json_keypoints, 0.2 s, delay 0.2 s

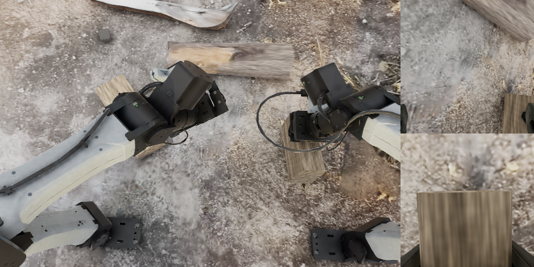R 259 -180 94, 19 5 -98, 4 -100 -4, 60. L 274 72 171, 49 -35 -80, 27 -81 52, 98. Camera -2 61 768, 34 2 -94, 5 -100 0
{"right": {"points": [235.5, -186.2, 211.1, 257.0, -139.9, 95.3, 260.6, -219.9, 91.7]}, "left": {"points": [215.3, 113.8, 266.8, 289.7, 23.8, 201.7, 258.3, 119.8, 140.3]}}

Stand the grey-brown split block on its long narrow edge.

{"right": {"points": [243.5, -189.3, 207.1, 273.7, -171.2, 90.6, 273.9, -211.0, 91.3]}, "left": {"points": [211.2, 151.2, 245.0, 283.2, 78.4, 158.9, 238.8, 179.8, 117.3]}}
